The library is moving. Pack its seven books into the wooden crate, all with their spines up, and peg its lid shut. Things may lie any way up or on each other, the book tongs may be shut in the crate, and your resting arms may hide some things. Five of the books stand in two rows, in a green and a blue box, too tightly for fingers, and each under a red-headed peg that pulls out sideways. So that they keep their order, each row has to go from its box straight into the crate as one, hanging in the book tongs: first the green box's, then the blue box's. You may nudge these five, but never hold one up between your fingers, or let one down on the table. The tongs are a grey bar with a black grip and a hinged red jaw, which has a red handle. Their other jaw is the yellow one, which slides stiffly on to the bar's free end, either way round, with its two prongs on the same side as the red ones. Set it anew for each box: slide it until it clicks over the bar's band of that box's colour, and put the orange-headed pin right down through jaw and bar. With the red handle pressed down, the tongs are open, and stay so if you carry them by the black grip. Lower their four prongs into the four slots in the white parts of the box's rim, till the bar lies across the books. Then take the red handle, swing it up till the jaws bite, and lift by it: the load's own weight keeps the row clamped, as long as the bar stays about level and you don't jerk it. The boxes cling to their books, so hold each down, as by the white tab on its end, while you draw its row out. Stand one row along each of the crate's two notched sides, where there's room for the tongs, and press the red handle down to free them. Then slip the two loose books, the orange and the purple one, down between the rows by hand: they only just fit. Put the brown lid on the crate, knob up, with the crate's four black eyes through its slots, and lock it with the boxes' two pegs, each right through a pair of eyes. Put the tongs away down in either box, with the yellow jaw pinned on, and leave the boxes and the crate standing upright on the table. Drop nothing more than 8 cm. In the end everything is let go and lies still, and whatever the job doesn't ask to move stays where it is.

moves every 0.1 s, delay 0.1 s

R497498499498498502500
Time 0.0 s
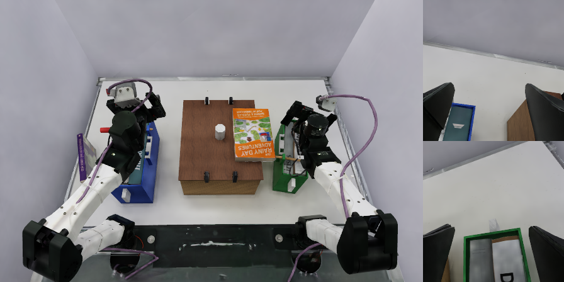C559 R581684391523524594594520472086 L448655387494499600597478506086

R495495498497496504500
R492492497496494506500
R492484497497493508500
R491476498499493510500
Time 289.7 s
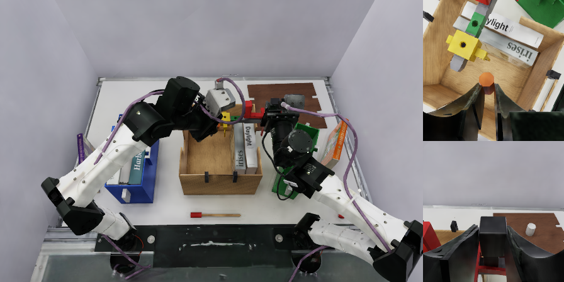C559 R545645375500487599600500500026 L506652358572555542548505412014

L523449529511497472490
L520456522510499476490
L516469516508500481490
L512475511507500484490
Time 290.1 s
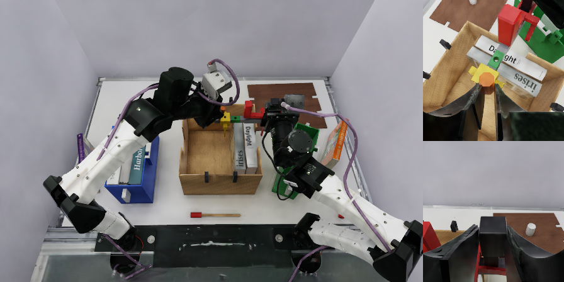C559 R545645375500487599600500500026 L510646365578541548552500415014

L509481508507500487490
L507481506507501488490
L505478505508501488490
L504478503507500489490
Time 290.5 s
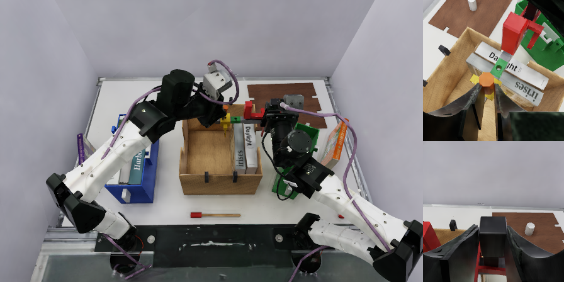C559 R545646375500488599600498500026 L512649367579537548552499415014

R500498500 L502478502507500490490
R500497500 L502477501506500491490
R500497500 L502477500506500492490
R500497500 L501478500505500492490
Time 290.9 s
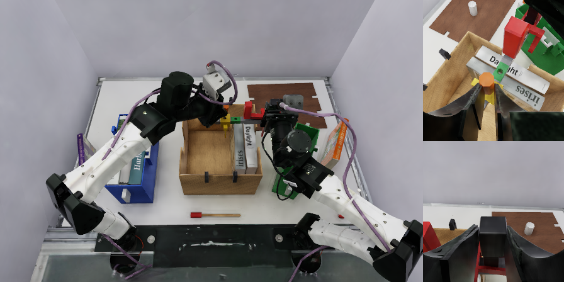C559 R545646375500488599600498500026 L513649368580535549552499415014

R500497500 L501478500505500492490
R500497500 L501478500505500492490
R500497500 L500478499505500493490
R500498500 L500479499505501494490
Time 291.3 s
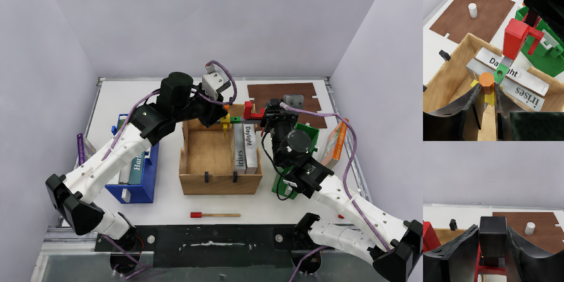C559 R545645375500488599600500500026 L513648368581533549553498415014

L500483500505501496490
L501489500503501497490
L501496501
hold
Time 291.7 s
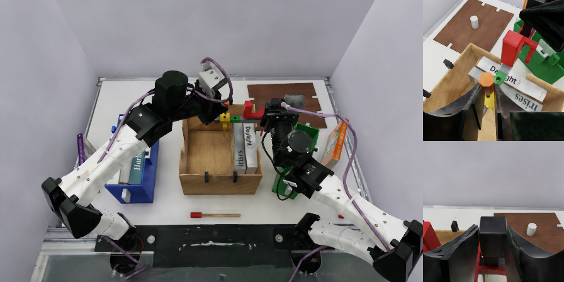C559 R545645375500487599600500500026 L513643367582527550552499415014

hold
L500502501
L500502501
L500502501
L500502501
L501502500
L501502500
L501502500
L501502500
L501502500
L501502500
L501502500
L500502500
L500502500
hold
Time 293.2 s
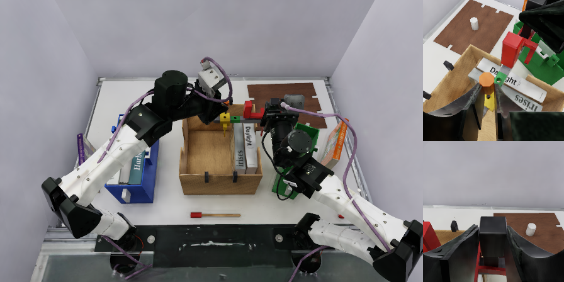C559 R545645375500487599600500500026 L513643368583527550552499415014

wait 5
L500502501
L500504501
L500506501
L500508501
L500510502
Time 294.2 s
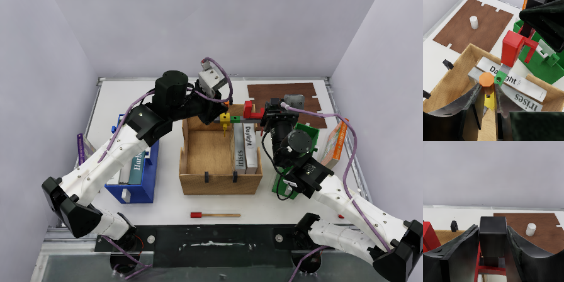C559 R545645375500487599600500500026 L513644368582528550552498415014

L500510502501501500490
L500506502
L500502501
hold
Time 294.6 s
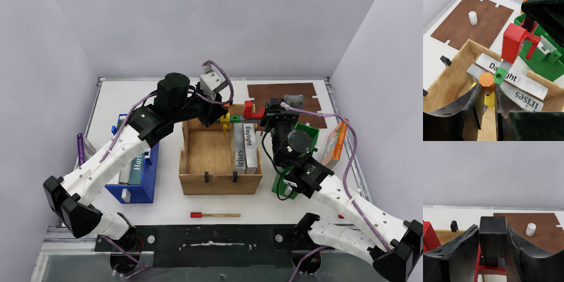C559 R545645375500487599600500500026 L513647368582529549552498415014

hold
hold
hold
hold
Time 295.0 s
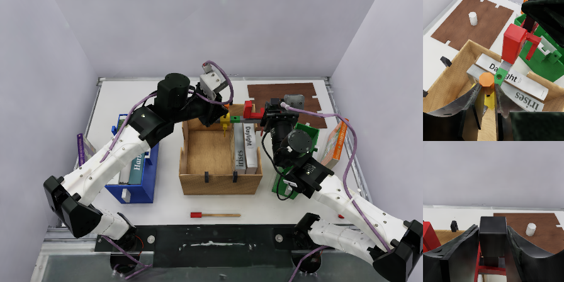C559 R545645375500487599600500500026 L513647368582529549552498414014

L499498500
L499496499
L499496499
L499496498
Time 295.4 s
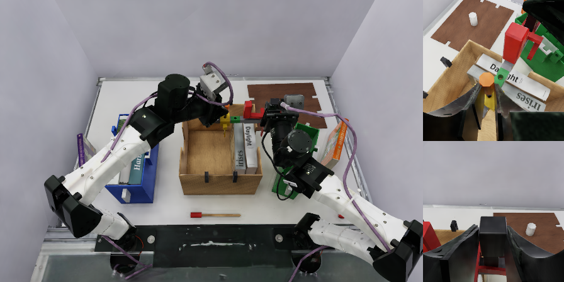C559 R545645375500488599600500500026 L513647368583528549551499414014

L499496498
L499498499
hold
hold
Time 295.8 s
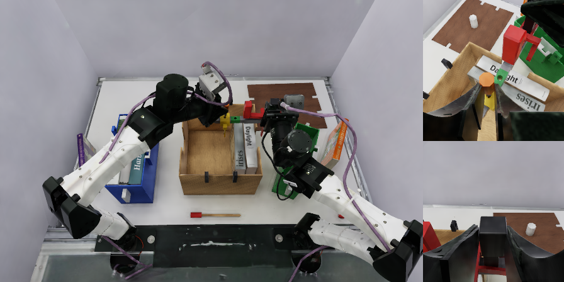C559 R545645375500488599600500500026 L513646368583527549551499414014

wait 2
L500502501501499498490
L499504501502499496490
L499503501502499496490
L499498502502499497490
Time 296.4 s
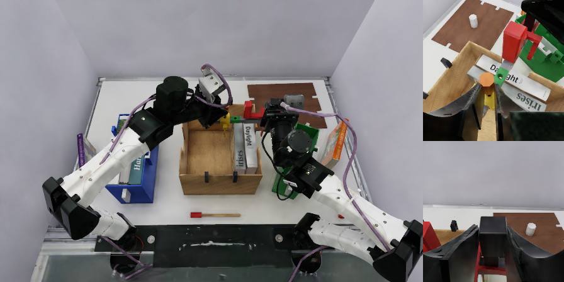C559 R545645375500488599600500500026 L512649368583526549551500414014

L501492502502500497490
L500493501
L500494501
L500495501
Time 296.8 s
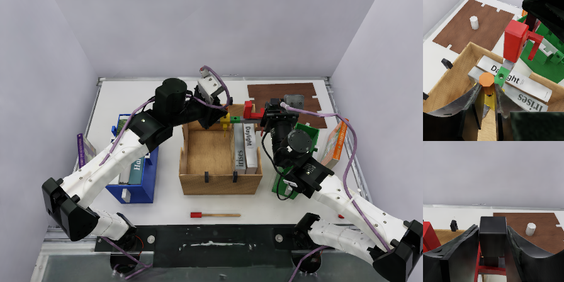C559 R545645375500488599600499500026 L513648368583524550551500414014

L500496500
L500497500
L500497499
hold
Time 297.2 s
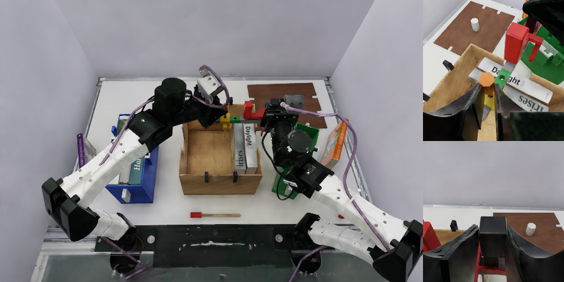C559 R545645375500488599600499500026 L513647369584523550551500414014

hold
hold
hold
hold
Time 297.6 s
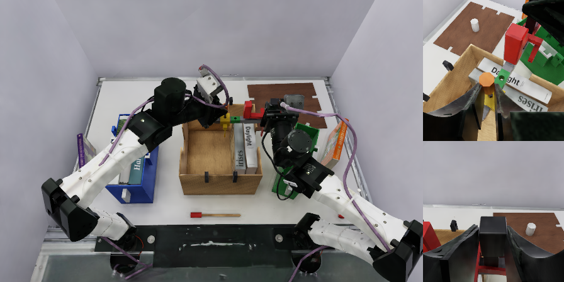C559 R545645375500488599600499500026 L513647368584523550551500414014

L501500500
L502501500
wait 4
L501503500
L501504500499500500490
L501506500
L501508500
L501510500
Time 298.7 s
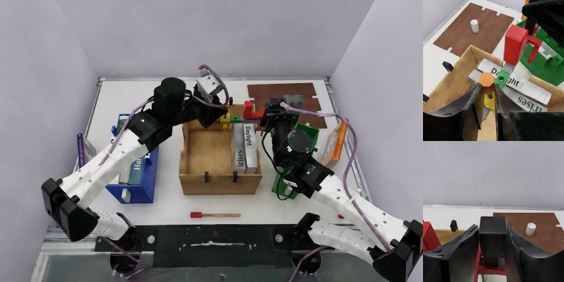C559 R545645375500488599600500500026 L513647369584522550551499414014

L500513500
L500514500
L500514499
L499514499
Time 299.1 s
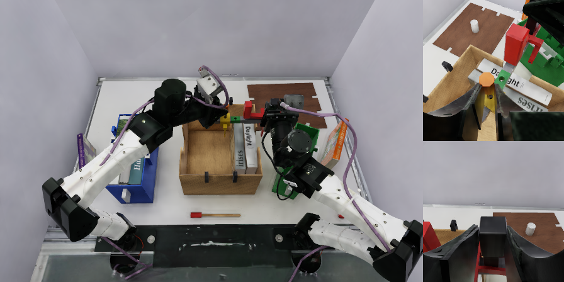C559 R545645375500488599600499500026 L513648369584522550551499414014

L499517499
L499519499
L500521499497500502490
L500523499497500503490
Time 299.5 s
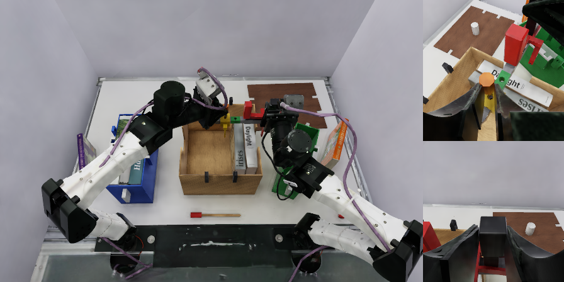C559 R545646375500488599600499500026 L513648369584519550551500414014

R500498500 L500525499497499503490
R500498500 L500524499496499504490
R499497500 L499523500496499504490
R499497500 L498523501495499505490
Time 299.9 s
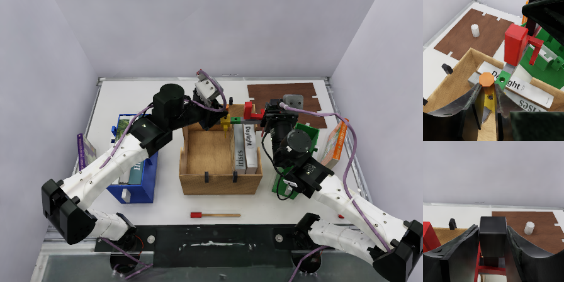C559 R545646375500489599600498500026 L513649369584518550551500414014

R499497500 L498523501495499505490
R500497500 L499523501495499505490
R500497500 L499523500495499505490
R500497500 L499522500495499505490
R500497500 L498522501495499505490
R500496500 L498520500496499505490
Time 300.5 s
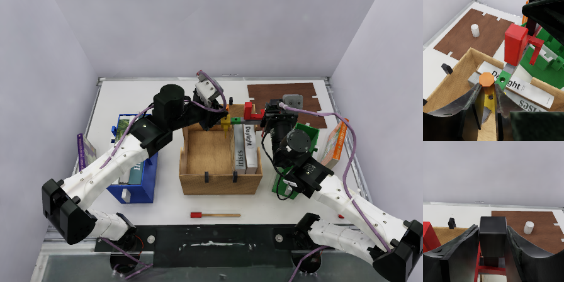C559 R545647375500489599600497500026 L513650369584518550551500414014

R500495499 L498518500496499504490
R500494499502500503490 L498516500496499504490
R500492499503500503490 L500500500500500500490
R501491499503500504490 L500500500
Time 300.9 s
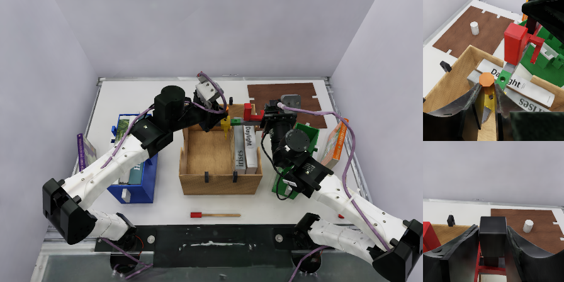C559 R545648375499490600600496500026 L513651369584519550551500414014

R501492499503500504490
R501492499503500504490
R501492499503500504490 L500498500498500500490
R500492499503500503490 L499496500497500500490
R501492499503500503490 L499494499495500500490
R500492499503500503490 L499492499494500499490
R501492499503500503490 L501491498495501499490
R501492499503500503490 L502492499496501499490
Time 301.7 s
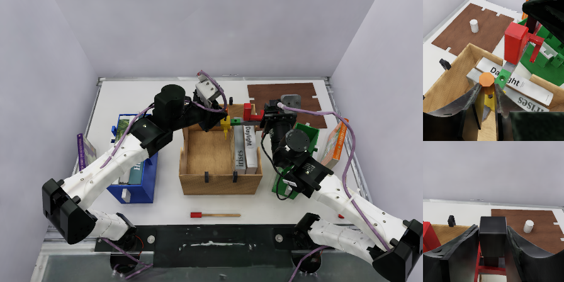C559 R545646375500489599600498500026 L512652368584523550552497415014

R501496500 L503487500499501497490
L503482500501501496490
L503482500502501496490
L503482500502501496490
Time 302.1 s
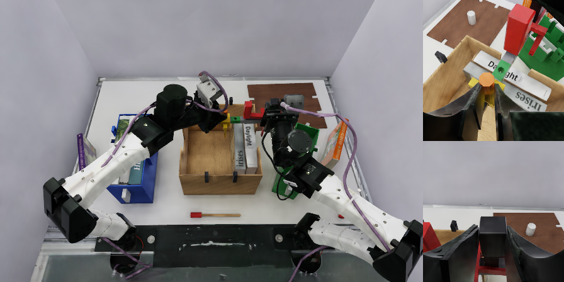C559 R545645375500487599600500500026 L512653368583525550552495415014

L503483500502501496490
L503484500502501496490
R500503500 L503486500502501496490
R500505501 L503488500502502496490
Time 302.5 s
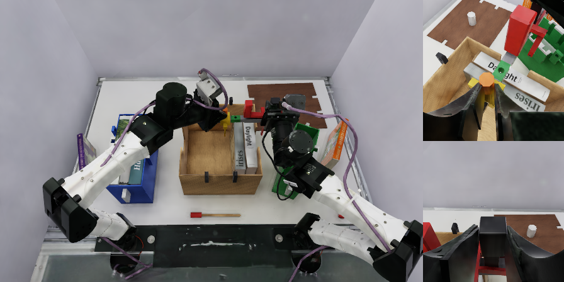C559 R545644375500486599600501500026 L512652368583525550553495415014

R500506501498500498490 L503490499503502497490
R499506501498500498490 L502490499503502497490
R499506501498500498490 L502491499503501497490
R499506501498500498490 L502491500503501497490
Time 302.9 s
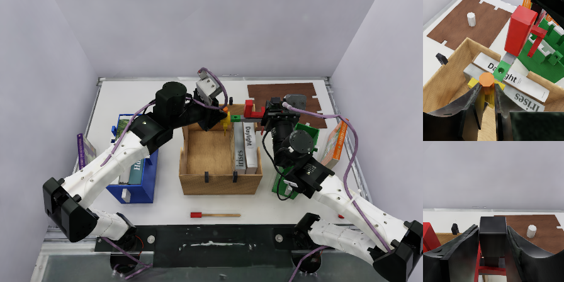C559 R545644375500486599600501500026 L512651368583524549552494415014

R499506501498500498490 L502491499503501497490
R499506501498500498490 L502491500502501497490
R499506501498500498490 L502492500502501498490
R499506501498500498490 L501492500502501498490
R499506501498500498490 L502493500502501498490
R498506501498500498490 L501493500
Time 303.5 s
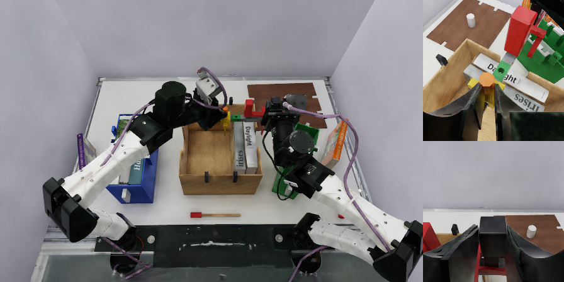C559 R545643375500486599600502500026 L512651368584524549552494415014

R499507501498500498490 L501493500
R499507501498500497490 L501494501
R499507501498500497490 L501494501
R499507501498500497490 L501494501
R499507501498500497490 L501495501
R499507501498500498490 L501492501502500500490
R499507501498500498490 L501490501
R498507501498499498490 L501488500503500501490
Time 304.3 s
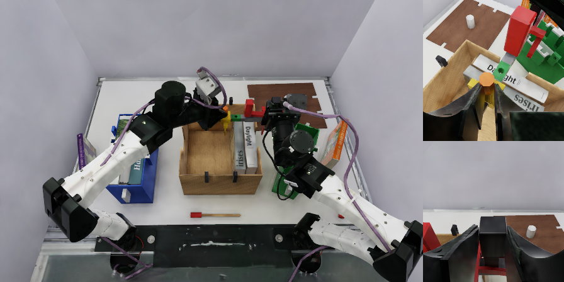C559 R546643375501485599600502499026 L513651369584523549551494414014

R498507501498499497490 L500486500503500502490
R498507501498499497490 L499485499504500503490
R498507501497499497490 L499484499505500503490
R498508501497499497490 L499483498505500503490
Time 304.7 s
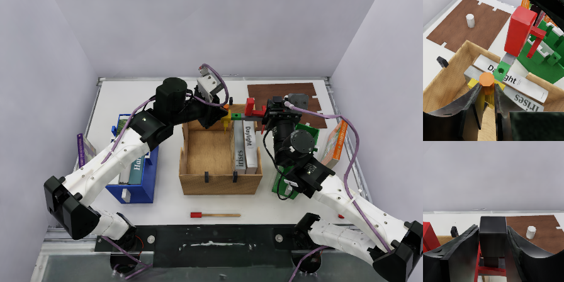C559 R546642375502485599600504499026 L513649369584526548551495414014

R497509501497499496490 L500483498506500503490
R498510501497499495490 L500485498505499502490
R498510501497499495490 L501486498505499501490
R498510501497499494490 L501487498506499500490
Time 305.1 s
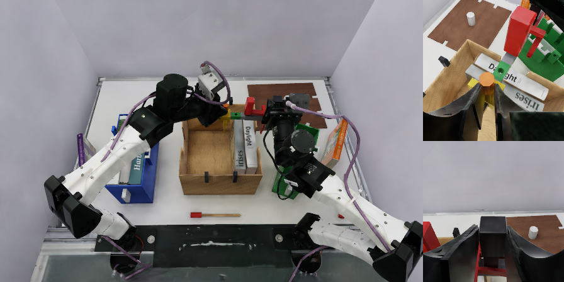C559 R546642375501484599600505499026 L513648369583528548551496414014

R498509500497500495490 L501486499506499500490
R499505500498500497490 L500489499505499500490
R503491499503501504490 L496504499501498504490
R505481497507502509490 L494514499499498506490
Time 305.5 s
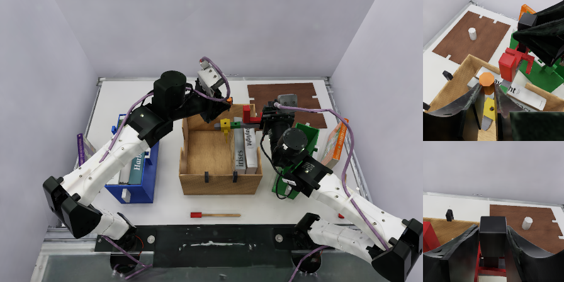C559 R544651376498494600600491502026 L515641369585520548549499413014

R505479497508502510490 L493516499498498506490
R505479497508502509490 L493515499498498506490
R505480498507502509490 L494513499498498505490
R504483498506502508490 L496512499498499504490
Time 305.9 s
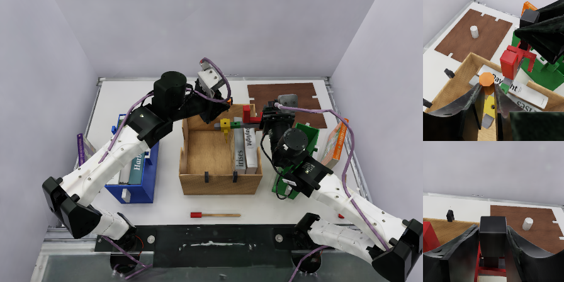C559 R545648376498492600600494502026 L513642368584522550551501414014

R503488499504502506490 L498510500498499503490
R501493500503501504490 L500508500
R500496500 L501505500
L502502500
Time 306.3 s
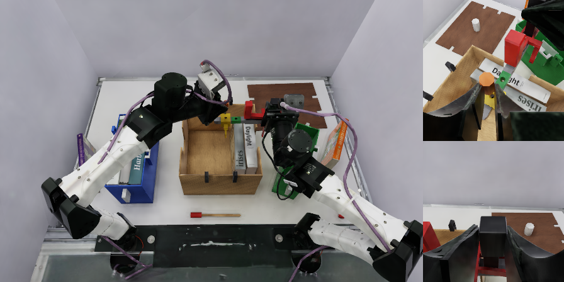C559 R546645375500487599600499500026 L513644368583525550552501414014

hold
R499503500
R499503500
R499503500
R499502500
R499503500
R499502500
R499502500
R499502500
R500502501
R500502501
R500502501
R501502501 L501502501499500498490
R501502501 L501503501499500497490
R501502501 L501504501499500497490
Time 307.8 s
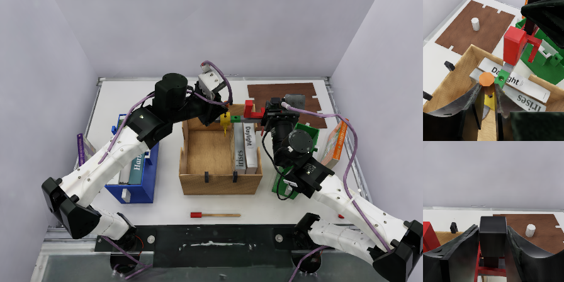C559 R545644375500487599600500500026 L513645368583525550552501414014

R500502500 L500503500
L500498499
L499496499
L499497499
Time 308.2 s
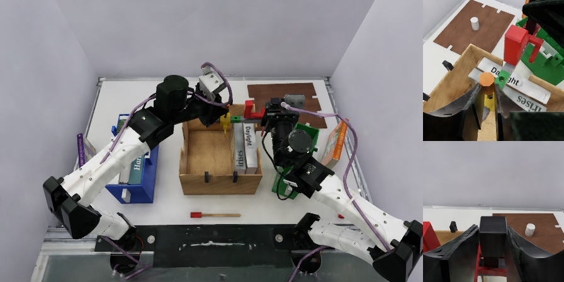C559 R545645375500487599600499500026 L513646369583525550552500414014

L499497499
L498497499
L498497499
L499497498
